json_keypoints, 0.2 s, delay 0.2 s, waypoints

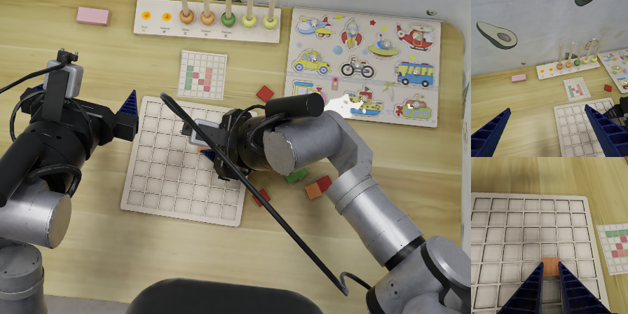R 421 57 23, 12 65 -75, 99 -7 10, 24. L 441 212 235, 82 -13 -56, -16 -99 0, 103. Camera 135 -28 1126, 24 2 -97, 10 -99 0
{"right": {"points": [407.1, -21.3, 112.9, 399.3, 58.1, 20.7, 442.7, 55.2, 24.9]}, "left": {"points": [342.9, 227.7, 301.7, 431.1, 150.7, 234.5, 451.4, 272.4, 235.1]}}

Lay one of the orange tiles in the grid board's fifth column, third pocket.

{"right": {"points": [407.2, -25.8, 110.5, 404.8, 52.2, 17.9, 437.7, 50.1, 21.2]}}
